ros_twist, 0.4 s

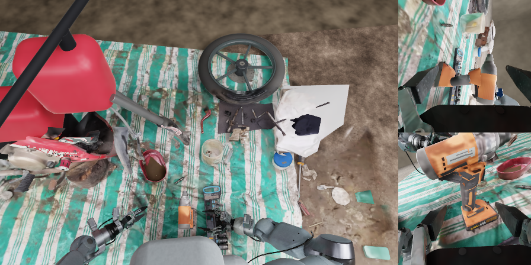R 279 -47 123, 27 92 -27, 92 -33 -21, 80. L 333 203 174, 50 -80 -32, 12 -30 95, 101. Camera 58 -44 1485, 44 -2 -90, -8 -100 -2

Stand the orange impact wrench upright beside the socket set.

finished: true
